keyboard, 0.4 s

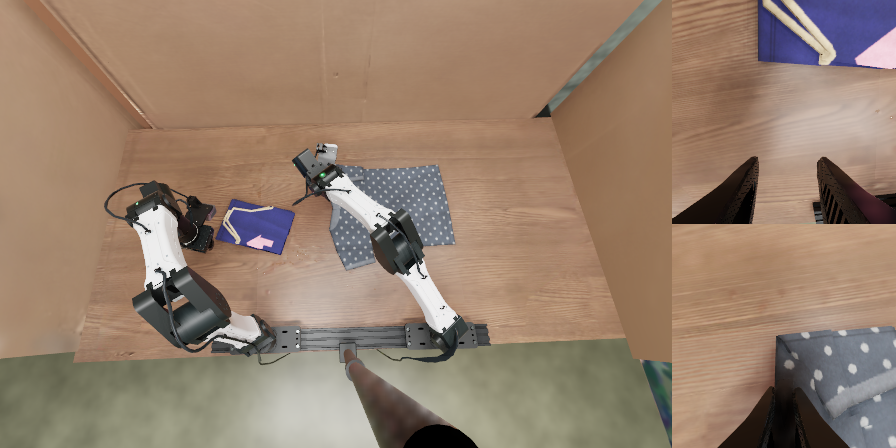R -37 863 488, 7 77 64, 99 0 -11, 12. L -383 795 221, 0 100 -1, 98 -1 -19, 39. Camera 930, -1 94 33, 100 1 0

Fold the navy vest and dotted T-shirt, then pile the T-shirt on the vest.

R> a6 f17 s1 i2 e1 x12
